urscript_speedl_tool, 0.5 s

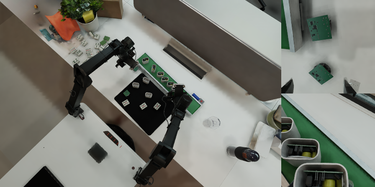R 233 994 269, 2 60 80, 100 -2 0, 46. L -90 974 475, 17 98 11, -70 20 -69, 54. Camera 1071, 0 97 24, 100 0 0

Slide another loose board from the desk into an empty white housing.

speedl(in_tool([-0.001, 0.000, 0.000, 0.01, 0.00, 0.00]), a=5) # right
rq_move(154) # right
speedl(in_tool([-0.086, -0.019, 0.058, -0.19, -0.17, 1.26]), a=5) # left
rq_move(98) # left
